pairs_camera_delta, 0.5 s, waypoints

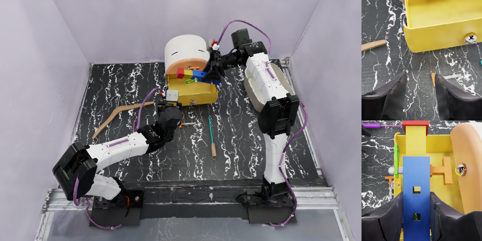R 97 -190 919, -92 20 35, -1 -88 48, 32. L -39 -42 925, 7 -64 76, 100 7 -4, 40. Camera 951, -3 -50 -86

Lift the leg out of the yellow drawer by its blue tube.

R: position x=+127 y=+64 z=-119 rotation rx=+26.5 ry=+20.3 rz=+5.0 grip=-32 | L: position x=+0 y=+0 z=+0 rotation rx=+0.0 ry=+0.0 rz=+0.1 grip=+1
